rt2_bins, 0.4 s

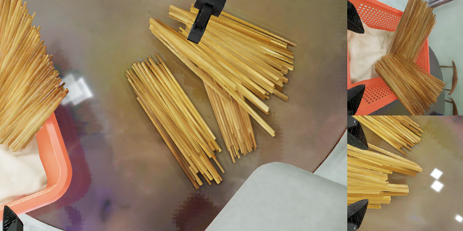R 502 -236 105, 7 16 -99, 60 -79 -8, 92. L 373 345 203, 79 -20 -59, -26 -97 -2, 92. Camera 192 33 989, 17 -11 -98, -54 -84 0

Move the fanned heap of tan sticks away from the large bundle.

0 130 130 122 128 128 128 2 128 128 128 128 128 128 0
